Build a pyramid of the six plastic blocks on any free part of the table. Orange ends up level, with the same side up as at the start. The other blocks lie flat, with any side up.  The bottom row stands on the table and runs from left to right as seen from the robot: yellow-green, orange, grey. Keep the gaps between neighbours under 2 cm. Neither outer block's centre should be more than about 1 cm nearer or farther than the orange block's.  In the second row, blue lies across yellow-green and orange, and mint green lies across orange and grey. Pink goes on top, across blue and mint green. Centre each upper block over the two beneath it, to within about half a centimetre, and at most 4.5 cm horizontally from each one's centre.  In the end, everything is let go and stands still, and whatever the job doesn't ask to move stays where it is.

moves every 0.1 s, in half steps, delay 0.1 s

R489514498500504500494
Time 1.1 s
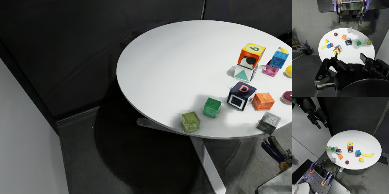C546 R598547375511597520410519460088e647455260

R476528495500508500494
R457550492500518503495
R441566493501526504500
R438570493499528506500
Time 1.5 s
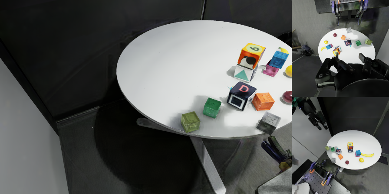C546 R595552374512597519408518466082e646455262

R434574494499532506500
R435574495500538507500
R440566496500536507500
R440568496500540507500
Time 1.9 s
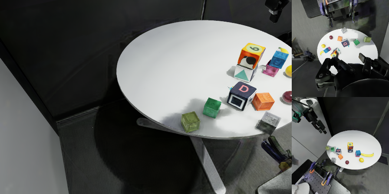C546 R585563371513598517403516481082e641454269

R440568499499544508500
R451554504500536507500
R447558506500540507500
R444560508500544507500
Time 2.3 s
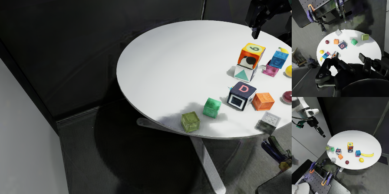C546 R578573369512598514401513499082e636454277

R457548512501536504500
R454554511501538504500
R449560512501542504500
R444568511500548507500
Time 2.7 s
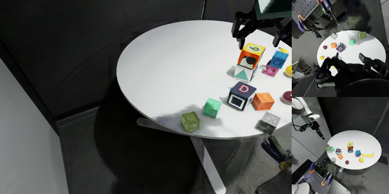C546 R571581367512599511402510518082e632455285

R437574508500552507500
R437578508500554507500
R434580508500554507500
R433580506500554507500
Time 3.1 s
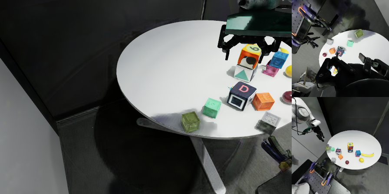C546 R563592366510599507410506543082e627458295

R432580505500554507500
R431582503500554507500
R432584505500554507500
R451562508501538504500
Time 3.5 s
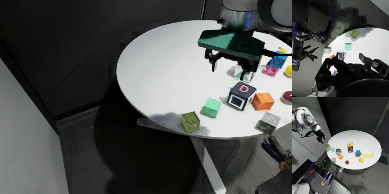C546 R554603364508600504425504566082e621462305

R454562511501538504500
R451566511501540504500
R459552512502532503500
R454562508501534504500
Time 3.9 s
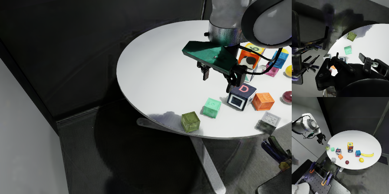C546 R548612363506600501438503578082e615467313

R450570509502538506500
R455562510502534503500
R454572508502534503500
R451578508502536503500
